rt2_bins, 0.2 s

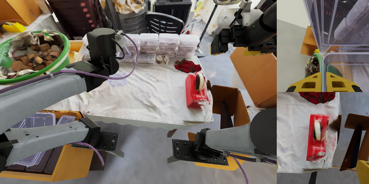R 275 -279 304, 43 -1 -90, 0 -100 1, 93. L 322 213 298, 85 51 -11, 9 -35 -93, 2. Camera -87 -14 550, 57 11 -82, 11 -99 -6

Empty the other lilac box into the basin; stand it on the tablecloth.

0 128 128 128 128 128 128 0 128 114 110 104 138 127 255
